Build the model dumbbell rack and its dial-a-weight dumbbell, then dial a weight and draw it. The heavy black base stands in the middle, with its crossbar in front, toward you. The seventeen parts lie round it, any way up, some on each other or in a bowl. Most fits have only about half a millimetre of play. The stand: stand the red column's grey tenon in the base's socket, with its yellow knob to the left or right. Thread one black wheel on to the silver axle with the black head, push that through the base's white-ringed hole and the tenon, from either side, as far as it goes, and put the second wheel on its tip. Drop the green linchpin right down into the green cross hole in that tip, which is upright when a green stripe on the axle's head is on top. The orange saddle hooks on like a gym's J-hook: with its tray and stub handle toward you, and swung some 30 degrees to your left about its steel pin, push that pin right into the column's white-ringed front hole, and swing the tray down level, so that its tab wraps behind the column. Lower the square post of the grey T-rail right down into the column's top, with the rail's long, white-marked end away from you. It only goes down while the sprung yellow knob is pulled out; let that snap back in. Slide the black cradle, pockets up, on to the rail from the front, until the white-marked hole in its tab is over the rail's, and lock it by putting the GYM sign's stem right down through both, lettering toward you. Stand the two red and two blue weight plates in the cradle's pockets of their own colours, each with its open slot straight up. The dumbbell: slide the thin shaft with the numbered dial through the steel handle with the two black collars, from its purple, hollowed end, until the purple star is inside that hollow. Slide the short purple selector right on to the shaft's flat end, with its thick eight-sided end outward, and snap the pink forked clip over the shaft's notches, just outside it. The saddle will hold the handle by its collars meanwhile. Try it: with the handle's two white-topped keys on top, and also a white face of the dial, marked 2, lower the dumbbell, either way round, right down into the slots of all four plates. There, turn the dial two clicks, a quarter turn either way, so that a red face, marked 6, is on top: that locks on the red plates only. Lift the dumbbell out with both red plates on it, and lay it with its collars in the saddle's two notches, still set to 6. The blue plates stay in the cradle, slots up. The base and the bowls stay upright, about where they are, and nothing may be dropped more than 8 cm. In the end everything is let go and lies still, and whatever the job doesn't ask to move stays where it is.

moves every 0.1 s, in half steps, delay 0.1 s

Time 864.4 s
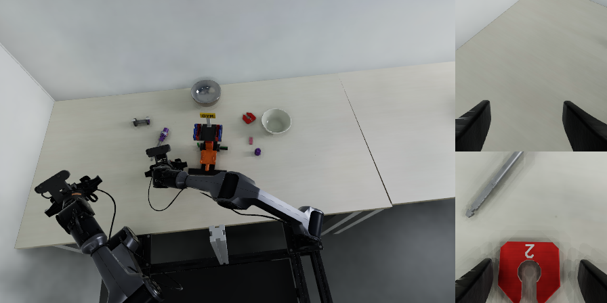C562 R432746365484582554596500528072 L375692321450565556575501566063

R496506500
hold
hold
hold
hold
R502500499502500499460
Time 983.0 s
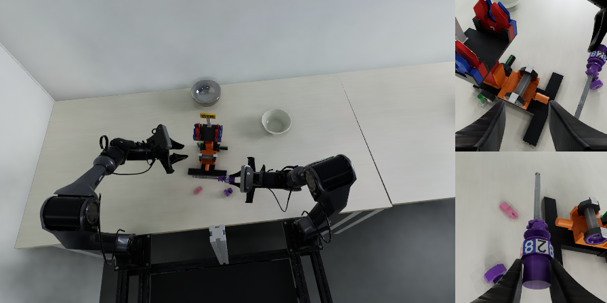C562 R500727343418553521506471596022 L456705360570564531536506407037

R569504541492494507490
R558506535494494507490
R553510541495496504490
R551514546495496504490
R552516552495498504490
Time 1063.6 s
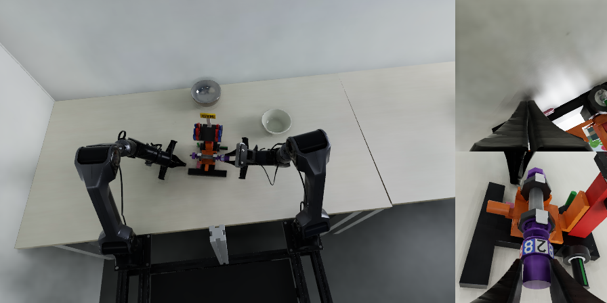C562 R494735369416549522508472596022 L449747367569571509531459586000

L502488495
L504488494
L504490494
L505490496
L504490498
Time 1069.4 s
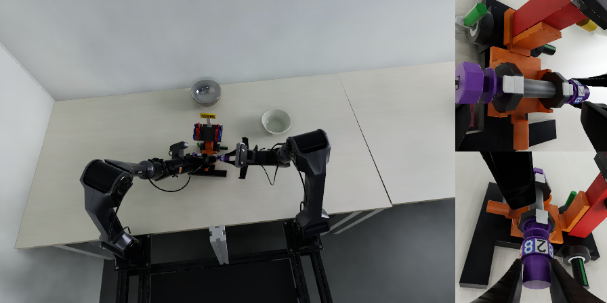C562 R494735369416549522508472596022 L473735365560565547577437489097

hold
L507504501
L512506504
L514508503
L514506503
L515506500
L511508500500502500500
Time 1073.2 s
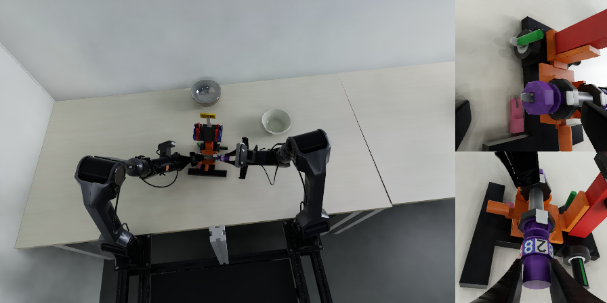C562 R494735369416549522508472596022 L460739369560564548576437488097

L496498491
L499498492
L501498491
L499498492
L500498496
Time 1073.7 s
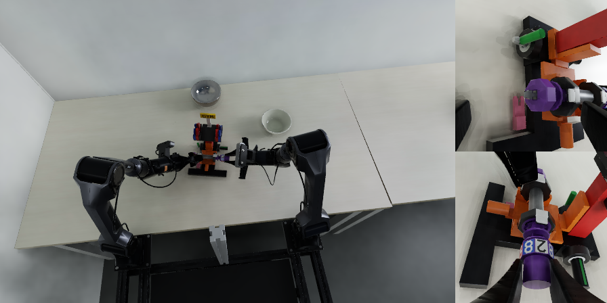C562 R494735369416549522508472596022 L459738368560564547576436489097

hold
hold
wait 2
L516496496500504500500
L530492490500508500500
L542490487500512500500
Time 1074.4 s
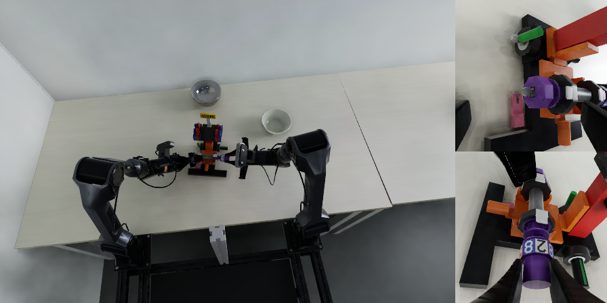C562 R494735369416549522508472596022 L460738367561564547576436488097

L547488487501512502500
L544490493501508502500
L542494498
L539498501
L536498504
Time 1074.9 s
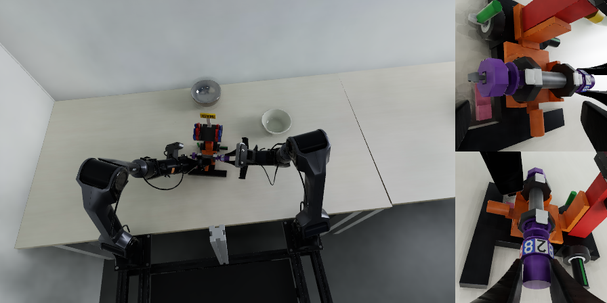C562 R494735369416549522508472596022 L469736364565564542574435483097

L524500505
L518502508
L516506508
L518506508
L519508505
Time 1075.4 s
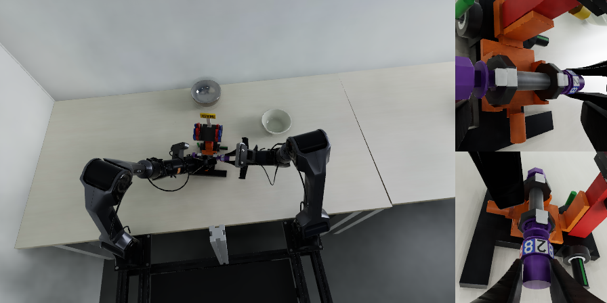C562 R494735369416549522508472596022 L474735364565563543574435483097

L513510505
L506512508
L502516510
L500518511
L500516511
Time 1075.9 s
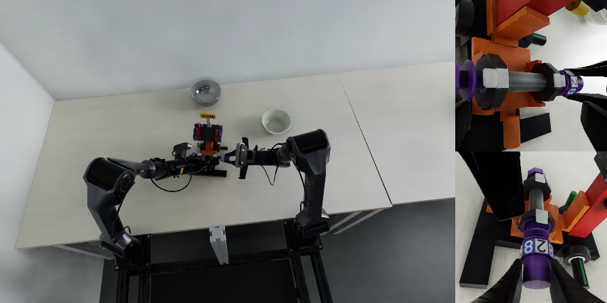C562 R494735369416549522508472596022 L476736364564563543575435483097

L500514511
L501512513
L501510513
L502506510
L501506508
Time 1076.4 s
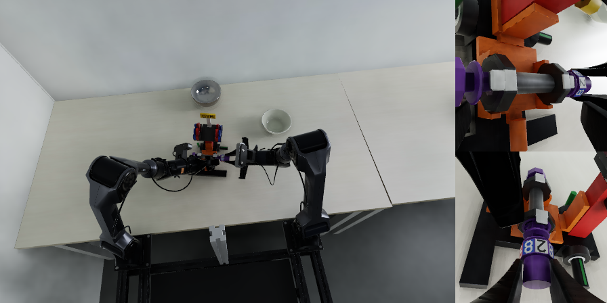C562 R494735369416549522508472596022 L476738364564564542575436483097

L501506508
L500506506
L500504504
L499504503
hold
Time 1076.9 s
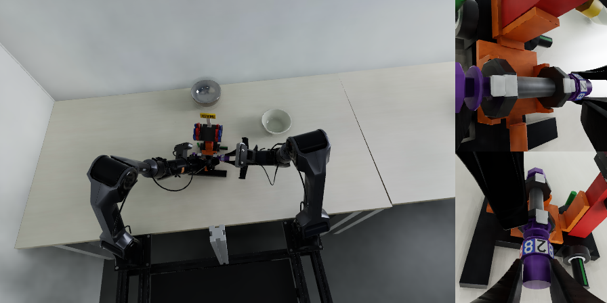C562 R494735369416549522508472596022 L476738365564564543575436483097

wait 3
L496502500
L494504500
L489502500
L486502502
L482502499
L483502496
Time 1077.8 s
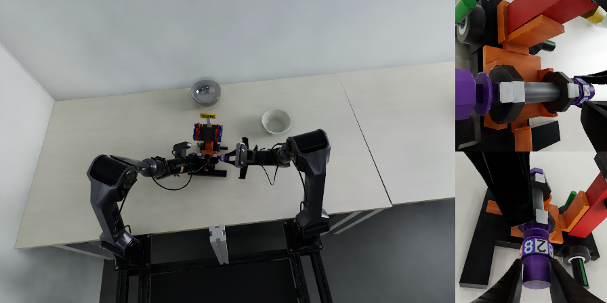C562 R494735369416549522508472596022 L475738367564564544575436484097

L483502496
L482502494
L482502492
L482502492
L488502492
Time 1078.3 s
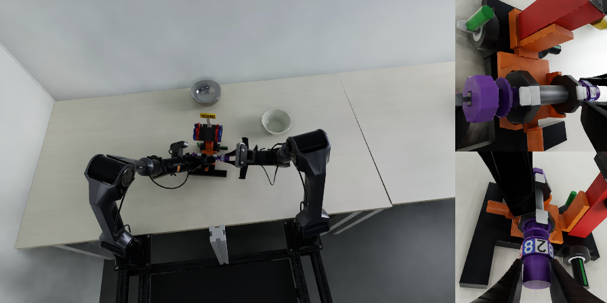C562 R494735369416549522508472596022 L472739367564563544575436483097

L492502490
L494502490
L496500491
L496502491
L496502491
L496500491
L497500493
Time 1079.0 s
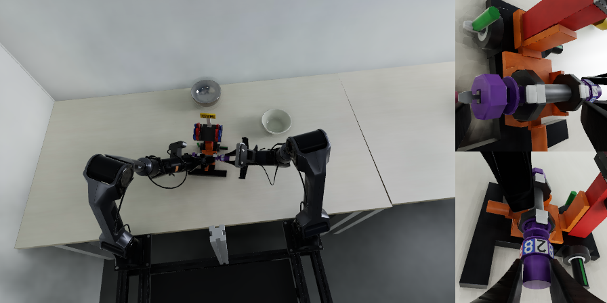C562 R494735369416549522508472596022 L471739367564563543575436483097

hold
hold
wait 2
L492502501
L484502502
L478502500
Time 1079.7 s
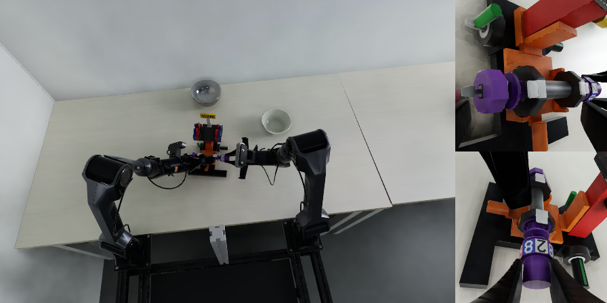C562 R494735369416549522508472596022 L470738366564564543575436483097

L477502501
L477500503
L477500503
L479498502
L482498503
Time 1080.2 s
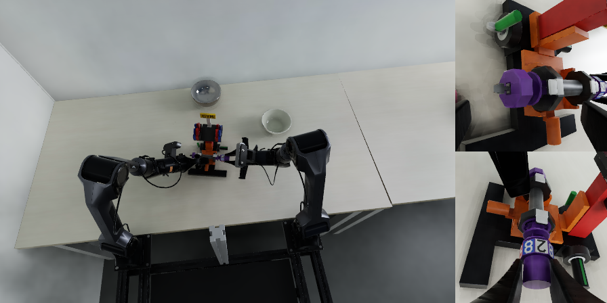C562 R494735369416549522508472596022 L465739366564564543575436483097

L486500502
L486498503
L484498504
L486498503
L493498503
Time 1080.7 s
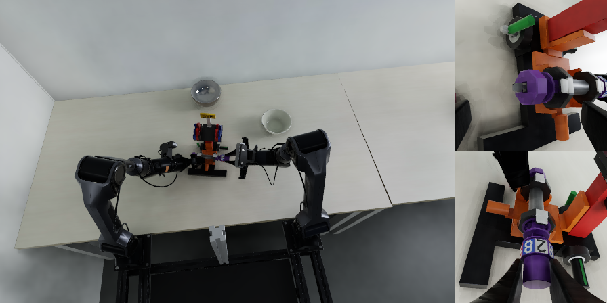C562 R494735369416549522508472596022 L461739367564564543575436484097

hold
hold
hold
L496484500501500502460
L491472495502500504460
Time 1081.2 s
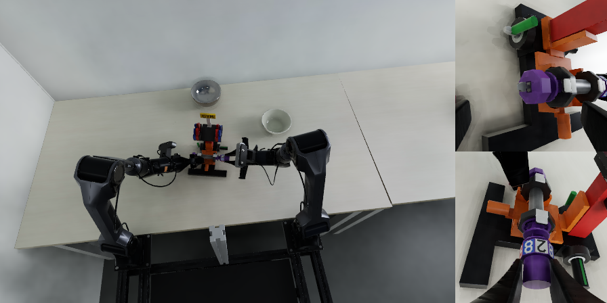C562 R494735369416549522508472596022 L461739367564564543575436484090

L485478495509496516460
L479490496517490530467
L476502499522486537480
L477504501522486537493
L479502502519486531500
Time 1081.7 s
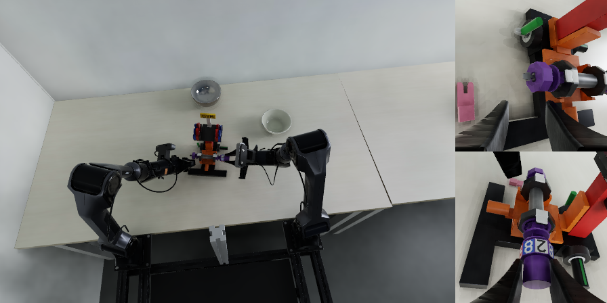C562 R494735369416549522508472596022 L457737364551570550585449484032

L482500503516488528500
L484498504514488524500
L484498504514490524500
L484498502514490524500
L483500501514490524500
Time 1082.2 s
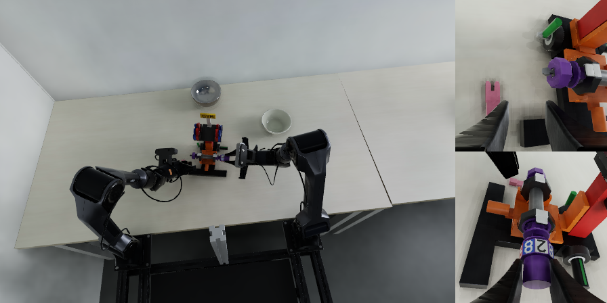C562 R494735369416549522508472596022 L453739364533573560594468487032

L483498501515488526500
L484496502517488525500
L487496505515490522500
L484498504513490521500
L486502502514490523500
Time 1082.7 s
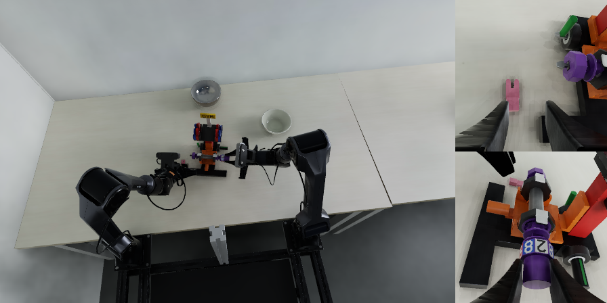C562 R494735369416549522508472596022 L449740363517572567599485491032

L483502501514490524500
L486502502514490523500
L491498504510494513500
L495498504505496507500
L500496504
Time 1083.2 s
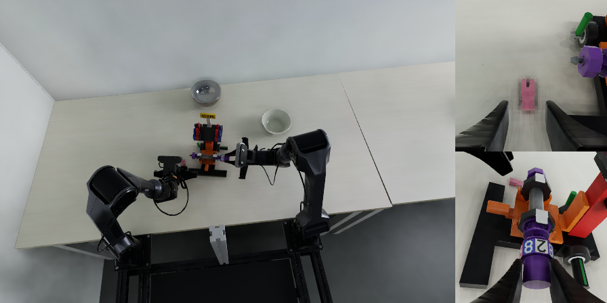C562 R494735369416549522508472596022 L446740362504569572600499496032

L502498504
L504498505
L504496505
L504496505
L504496505
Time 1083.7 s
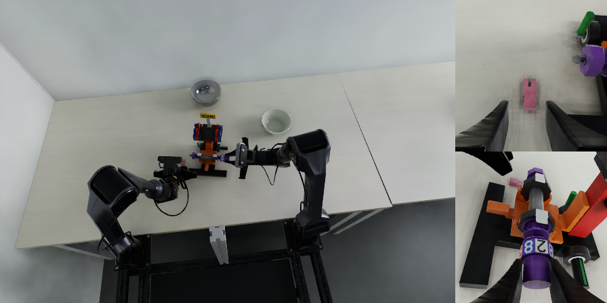C562 R494735369416549522508472596022 L446741362503569572600500496032

L504496505
L503498503
hold
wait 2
L501510508502500499493
L502518514502500499493
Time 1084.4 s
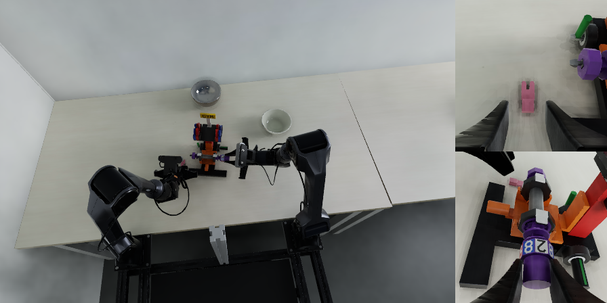C562 R494735369416549522508472596022 L447740363503568573600500496030

L502520516
L502516516
L500514515
L499514513
L499510509
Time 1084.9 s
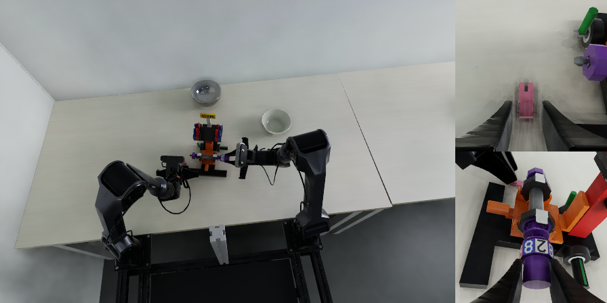C562 R494735369416549522508472596022 L447745365503568573600500496025

L499510509
L500510511
L500510511
L499504509
L498502505
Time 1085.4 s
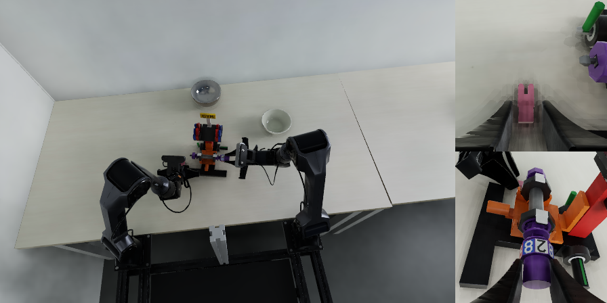C562 R494735369416549522508472596022 L447747367503568573600500496025

hold
hold
hold
hold
hold
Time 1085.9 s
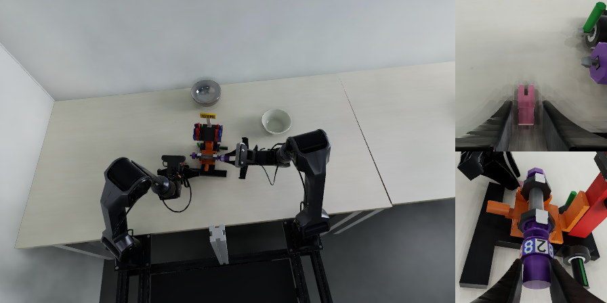C562 R494735369416549522508472596022 L447747367503568573600500496025

hold
hold
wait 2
L499502498
hold
hold
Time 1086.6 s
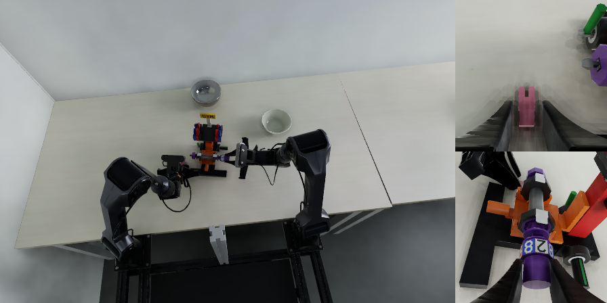C562 R494735369416549522508472596022 L447747367503568573600499496025

L499502498500500500474
L499502498500500500474
L499502498500500500488
L497502499500500500488
L497502499500500500488
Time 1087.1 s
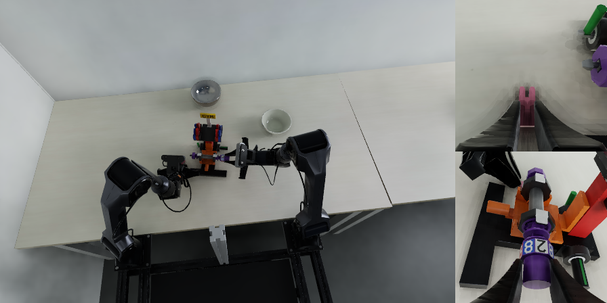C562 R494735369416549522508472596022 L447747367504567574600499496012

hold
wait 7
L499486498
L499468498
L500464500493492488490
L499468503488482475490
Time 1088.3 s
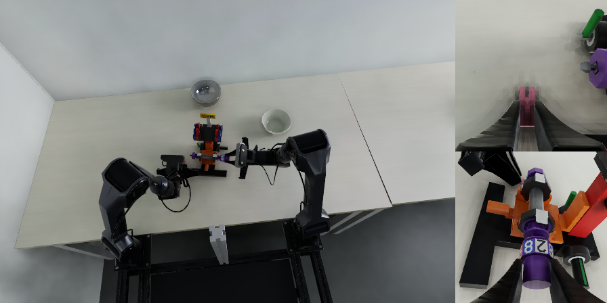C562 R494735369416549522508472596022 L447744367504568573600499496012

L500476504483476464490
L506474508485474459490
L506472510484474457490
L508472510484474457490
L508472510483474457490
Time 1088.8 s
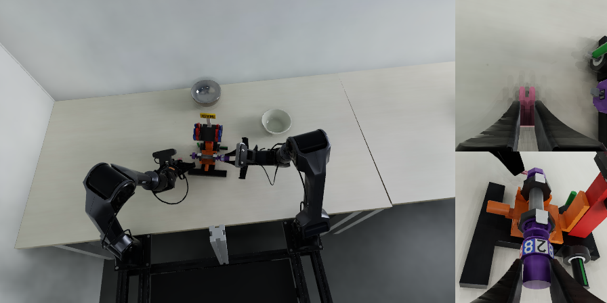C562 R493735369416549522508472596022 L445742367507574567597478514012

L511472511483476457490
L511472511481476460490
L511474511481476460490
L511472511481478460490
L510472509479476459490
